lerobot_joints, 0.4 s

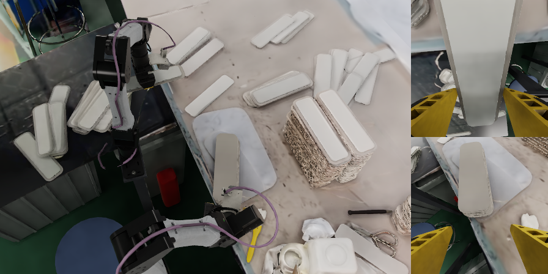R joints 10 83 37 -19 -37 -48, 266 -81 62, 23 65 -72, 93 -38 -5, 94. L joints 67 97 68 -63 1 63, 112 493 76, 0 -5 -100, 7 -100 5, 75. Camera 83 -496 1225, 13 50 -85, 97 -26 0
{"right_j1.pos": 10.4, "right_j2.pos": 82.9, "right_j3.pos": 36.9, "right_j4.pos": -18.9, "right_j5.pos": -36.9, "right_j6.pos": -48.1, "right_grip.pos": 99, "left_j1.pos": 67.4, "left_j2.pos": 97.4, "left_j3.pos": 67.9, "left_j4.pos": -63.0, "left_j5.pos": 1.3, "left_j6.pos": 63.4, "left_grip.pos": 79}

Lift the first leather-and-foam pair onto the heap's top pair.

{"right_j1.pos": 7.2, "right_j2.pos": 84.3, "right_j3.pos": 46.4, "right_j4.pos": -30.1, "right_j5.pos": -30.6, "right_j6.pos": -53.7, "right_grip.pos": 94, "left_j1.pos": 81.8, "left_j2.pos": 95.4, "left_j3.pos": 62.7, "left_j4.pos": -60.1, "left_j5.pos": 2.3, "left_j6.pos": 56.3, "left_grip.pos": 76}
